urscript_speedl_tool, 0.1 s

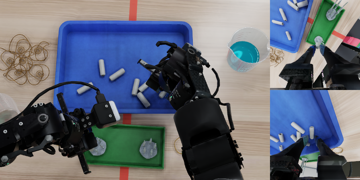R 69 879 293, -10 99 6, 82 12 -56, 18. L -95 805 169, 28 95 10, 36 -1 -93, 12. Camera 900, 0 95 32, 100 0 0

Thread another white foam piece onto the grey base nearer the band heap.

speedl(in_tool([0.000, 0.000, 0.000, 0.00, 0.00, 0.00]), a=5) # right
rq_move(203) # right
speedl(in_tool([-0.007, -0.003, 0.012, 0.01, 0.00, -0.03]), a=5) # left
rq_move(236) # left
